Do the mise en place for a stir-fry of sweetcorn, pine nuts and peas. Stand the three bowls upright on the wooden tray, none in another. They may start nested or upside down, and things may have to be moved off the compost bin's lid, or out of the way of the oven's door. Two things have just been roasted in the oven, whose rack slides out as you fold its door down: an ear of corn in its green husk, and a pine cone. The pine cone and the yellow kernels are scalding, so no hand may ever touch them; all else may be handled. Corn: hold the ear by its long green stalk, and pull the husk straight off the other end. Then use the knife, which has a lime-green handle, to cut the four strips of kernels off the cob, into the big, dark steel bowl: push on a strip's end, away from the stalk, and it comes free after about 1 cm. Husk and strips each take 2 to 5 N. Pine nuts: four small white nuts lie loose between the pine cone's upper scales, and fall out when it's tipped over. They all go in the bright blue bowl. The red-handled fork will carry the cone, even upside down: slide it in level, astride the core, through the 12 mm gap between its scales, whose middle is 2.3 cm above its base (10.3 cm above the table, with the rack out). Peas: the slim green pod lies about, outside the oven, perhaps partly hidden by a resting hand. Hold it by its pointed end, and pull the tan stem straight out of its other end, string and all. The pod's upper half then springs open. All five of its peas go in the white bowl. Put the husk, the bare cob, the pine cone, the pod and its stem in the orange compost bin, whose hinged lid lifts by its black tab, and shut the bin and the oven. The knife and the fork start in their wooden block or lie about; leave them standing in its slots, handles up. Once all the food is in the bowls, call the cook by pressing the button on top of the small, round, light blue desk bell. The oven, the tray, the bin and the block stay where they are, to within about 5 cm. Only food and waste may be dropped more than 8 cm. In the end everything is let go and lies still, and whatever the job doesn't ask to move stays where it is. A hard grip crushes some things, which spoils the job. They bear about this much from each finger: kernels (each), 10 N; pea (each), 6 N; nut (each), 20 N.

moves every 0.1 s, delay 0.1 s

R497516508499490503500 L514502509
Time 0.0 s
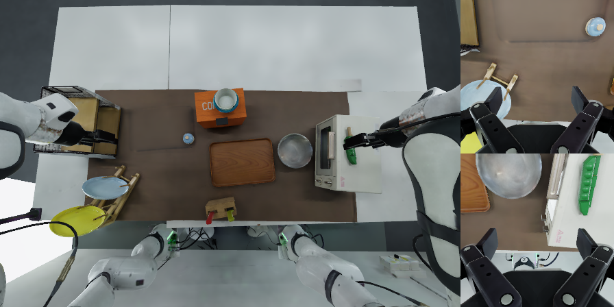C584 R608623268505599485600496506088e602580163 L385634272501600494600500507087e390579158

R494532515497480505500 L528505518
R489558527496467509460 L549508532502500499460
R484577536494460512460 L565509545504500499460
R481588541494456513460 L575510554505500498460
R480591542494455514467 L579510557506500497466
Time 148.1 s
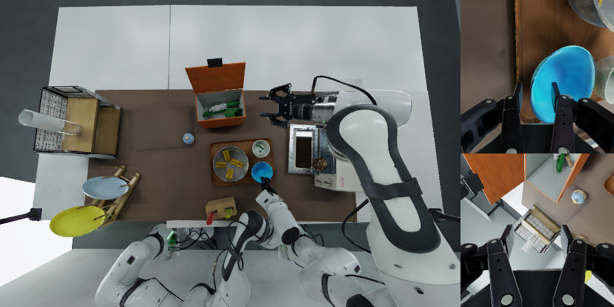C584 R526626306422556527518561423055e593583170 L545707232492588546489453588039e468647115

L504503495496501497500
L503502495496501497500
L502500497497501498460
L500500498498501499460
L499500499499501500460
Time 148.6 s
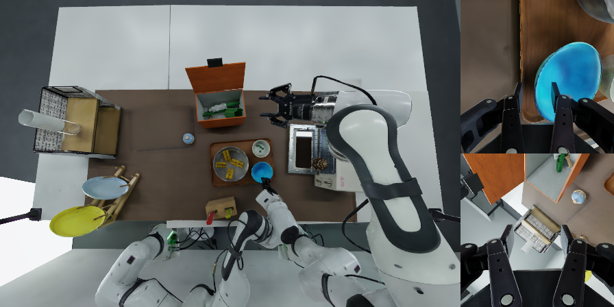C584 R526626306422556527518561423055e593583170 L546708231494590544488456589032e468646115

L499500499500500500475
L499501500500500500489
L499501500501500500495
hold
hold
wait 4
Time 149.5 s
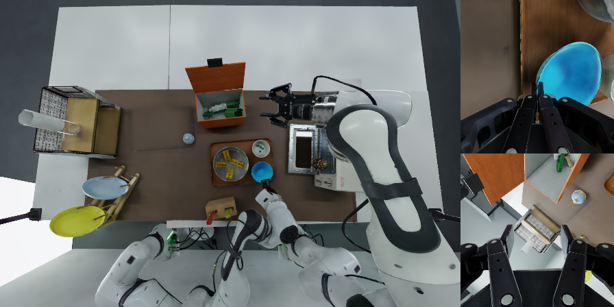C584 R526626306422556527518561423055e593583170 L546708231495590543488456589004e467645115

hold
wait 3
L497485500
L495469501500501501496
L481448504500504501496
L466432506499507501496
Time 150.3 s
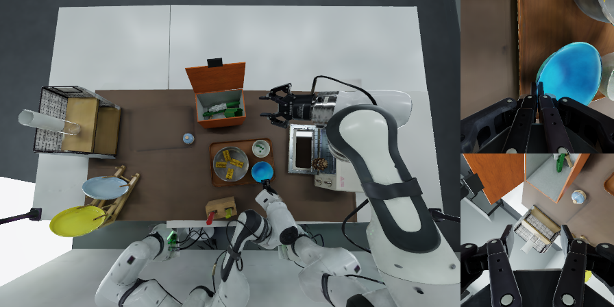C584 R526626306422556527518561423055e593583170 L546705232496589545489455589004e467644114

L450424507498509501496
L439424506497510501496
L431428505496511501496
L426433506496512502496
L423439507496513502496
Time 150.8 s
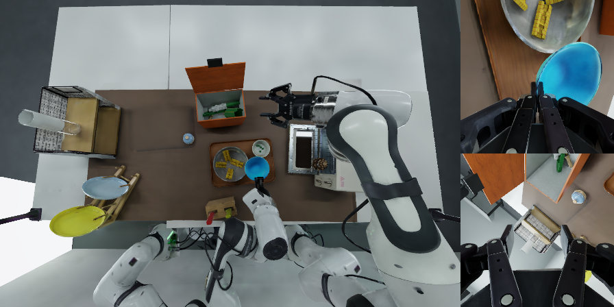C584 R526626306422556527518561423055e593583170 L530678237502588547501453588004e461633108

L422443509496513502496
L420448510496513502496
L420452512497513502496
R491507484497492496500 L419456513497514502496
R482514468494484492500 L418459513497514502496
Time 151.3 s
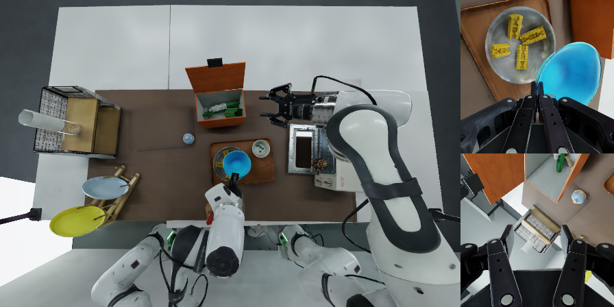C584 R526626306422557526519561423055e593583170 L502655242510588546516453587004e451619103

R470523449491475488492 L417463514497515502496
R462529438489469485492 L416466514496515502496e458450510
R457533433488467484492 L414472515496516502496e457450514
R454536432487466485500 L414476515495517502496
R452536432487466486500 L413484517495518502496
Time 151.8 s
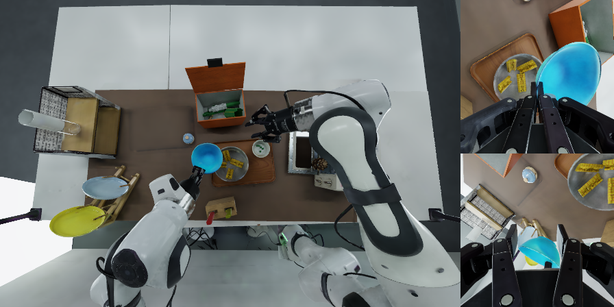C584 R514636280431571486558542430047e589584173 L467638248518588544534452581004e439605103

R452537432487466487500 L413489518495518502496
R452537431487466489500 L412497519495518502496
R452536431486465490500 L412502519495519502496
R452536430485464492500 L413510519495518502496
R452536431484462493500 L414515520495518502496
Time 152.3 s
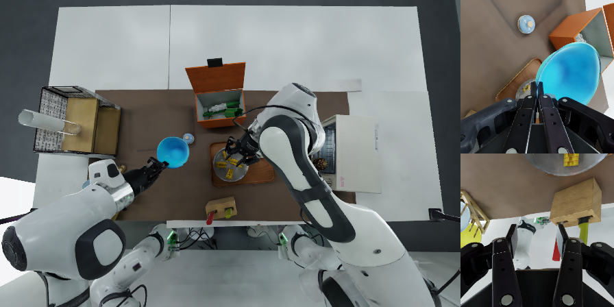C584 R499648253455574450586520452047e580590180 L437636254527588540550452573004e429594109

R452537432483462495500 L427517518495515502496
R453537433482462496500 L439516516496512502496
R454537435482463498500 L460510512496507503496e475482526
R454536437481464499500 L476503508497504504496e483488518
R460532447484469500500 L486498505497502504496
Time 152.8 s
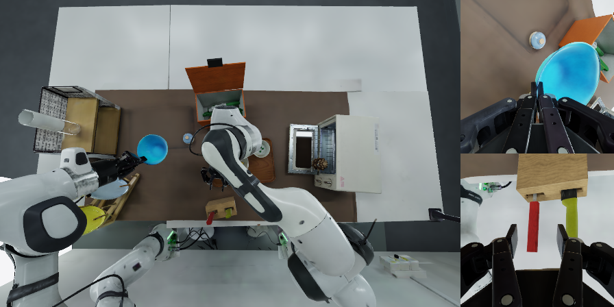C584 R482661221494556418600503495047e563607192 L415642258534588533560453565004e419586119

R466528457486474501500 L492494505498501504496
R477519476492483501500 L492494505498501504496
R485510489496490502500 L491494505498501504496
R491503498499495502500 L492495505498500503496
R494498499500498502500 L494497504
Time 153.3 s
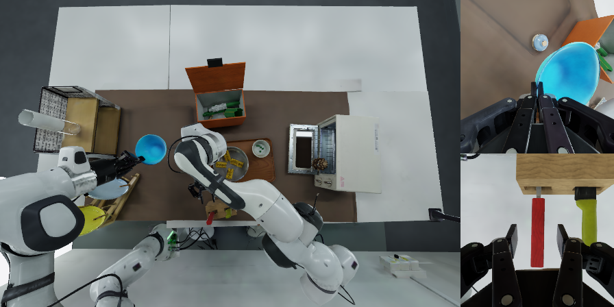C584 R475668211513546412599502516047e551625197 L414641258531589533563455563004e418585120

R494497497 L497500503
R494499495
R494501494
R495502494 L501500498
R495502495 L501499497
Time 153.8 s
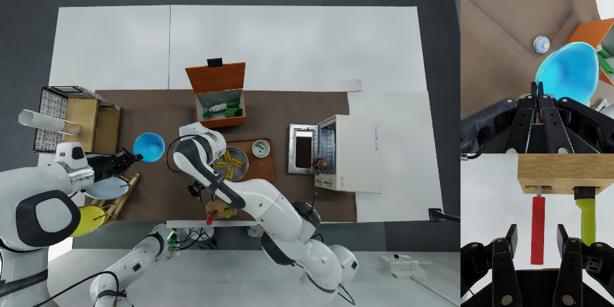C584 R475667212513546412599503517047e550627198 L412641260531590531563456565004e416584122

R496501497 L500499497
R498500499 L500499498
L499499498
R500498501 L499499498
R500498501 L499500498
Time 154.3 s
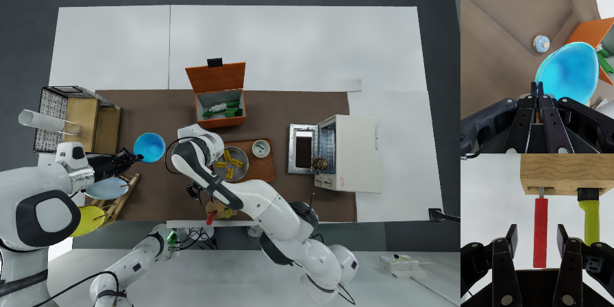C584 R474668210514546412598503518047e550628198 L413641260531590530562456565004e416584122

L499500498
L499500498
L499500498
L499501498
L499501498
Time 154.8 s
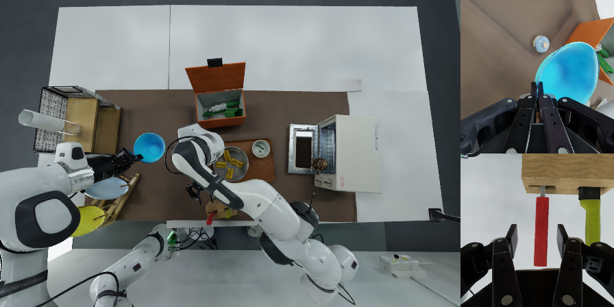C584 R474668210513546412598504517047e550628198 L413641260531590531563456565004e416584122

L499502499
L499503499
L499503499
L499502499
hold
hold
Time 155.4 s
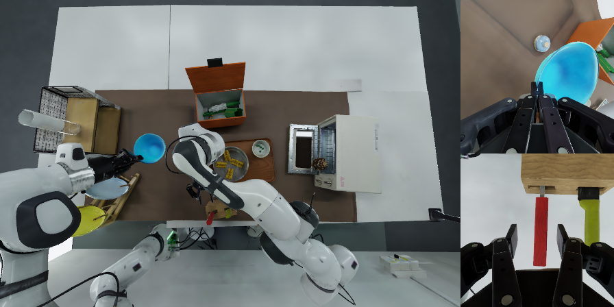C584 R474668211513546412598504517047e550628198 L413641259531590531562457565004e416584121

hold
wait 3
R503507486501499499500
R506514473502499497500
R509519462502499497500
R512521456503499497500
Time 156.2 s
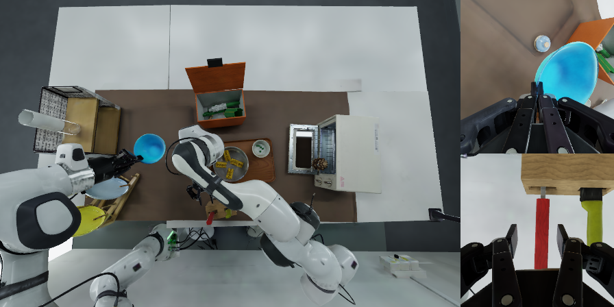C584 R473669208514545412599503517047e550625196 L413641259531590531563457565004e417584121

R516520457504499497500
R519519462505499498500
R520516470505499499500
R519514477505499499500
R517511486505499500500
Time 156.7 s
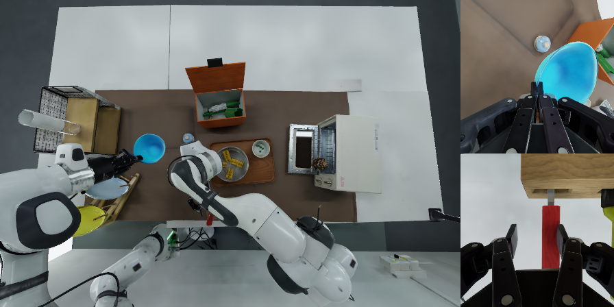C584 R474675195514543411599501516047e552613188 L413641259531590531562457565004e417584121

R514509492505498500500
R512508496505498500500
R510508498505498500500
R509508499505497500500
R508507499505497500500
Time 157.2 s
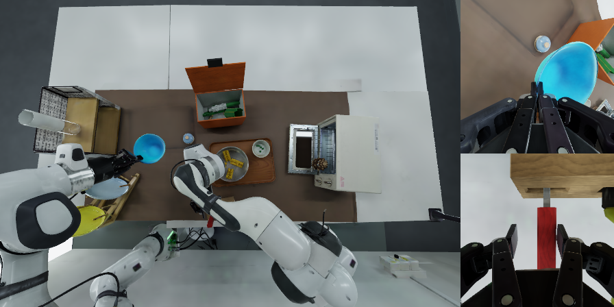C584 R476676192514543411599500515047e554609186 L413641259531590531562457565004e417584121

R506505498504498500500
R504502498503499500500
R502501499502499500460
R502500500501500500460
R500500501500500500460
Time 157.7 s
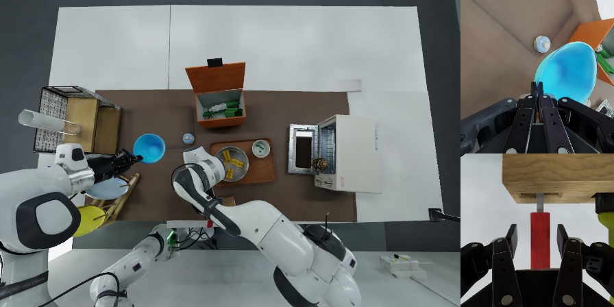C584 R478677192516547413598500518032e555607185 L412641259530590531562457565004e417584121

R499501501499500500468
R499501501499500500478
R499501501499500500478
R499501501499500500478
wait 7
R499501501
R499501501
R498501501
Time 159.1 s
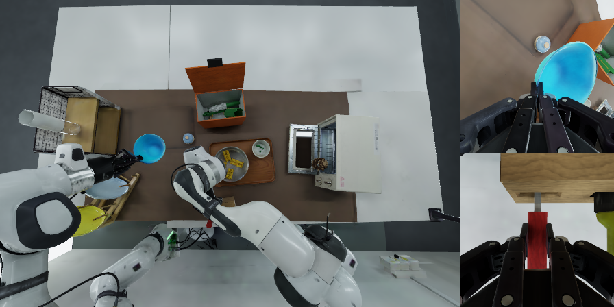C584 R478677192516547413598500518022e555606184 L413641259530590531563457565003e417584121

R498501501
R498501501
R498486501
R498471501
R498456501
R498443501
R497434499
R497428496500503499490
R497425495500503499490
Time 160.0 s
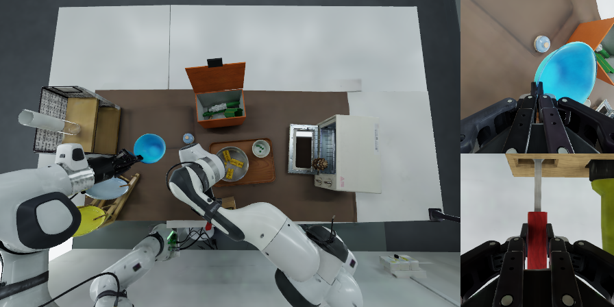C584 R479665193517547413598501520022e556606184 L413641259531590531562456565003e417584121

R497425494500503499490
R499427498501504499490
R500429502502506499490
R510456523511514499490
R519481543518522499490
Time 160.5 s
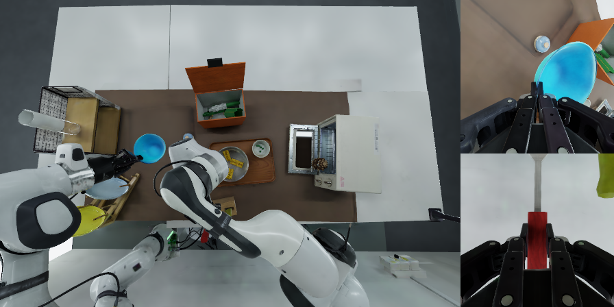C584 R479643194515550415598500518022e559602183 L413641259531590531562456565003e417584121

R535506564527531498490
R550523575533536496490
R566531571534538493490
R576534563534537491490
R583537553533537488490
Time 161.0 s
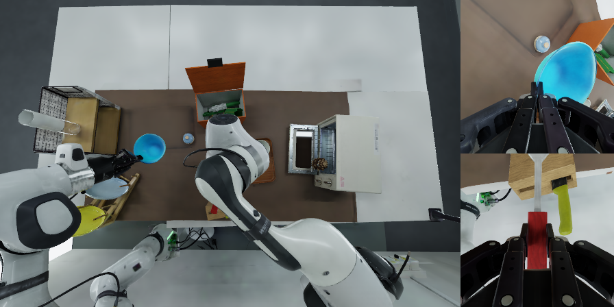C584 R491650224489577437598498480022e573591177 L413641259531590531562456565003e417584121

R585539547532537485490
R588540541530538482490
R590540538529538480490
R593540534528539478490
R594539532528539476490
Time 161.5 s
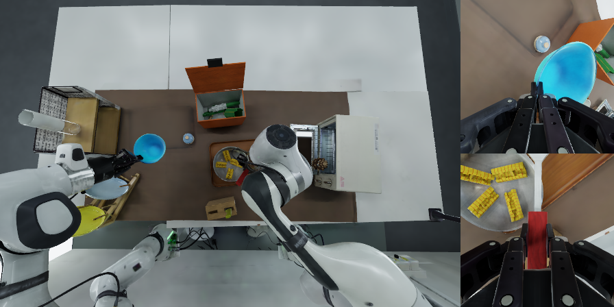C584 R522667249491597479578494438022e589581162 L413641259531590531562456565003e417584121

R594536524525538475490
R592533518523536475490
R588529511520533476490
R585526507517531476490
R567523505513525483490
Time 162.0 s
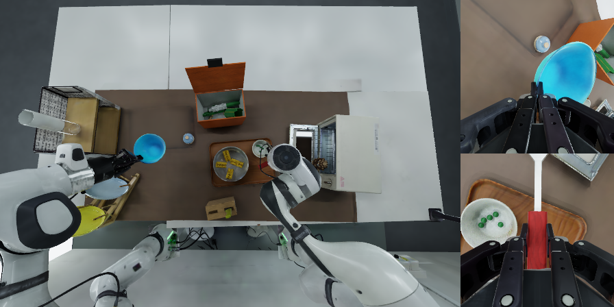C584 R559683261524597504541494409022e595579157 L413641259531590531562456565003e417584121

R550521505511519489490
R534522508508513495490
R526524510506510497490
R516517509505507499490
R508509507505505499490
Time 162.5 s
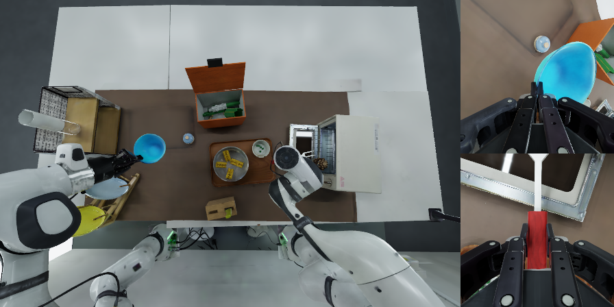C584 R577693263537593504522495403022e595579160 L413641259531590531562456565003e417584121

R502501505505504500490
R499495503505503500490
R499496503505503500490
R499498503505502500490
R499500502504502500490
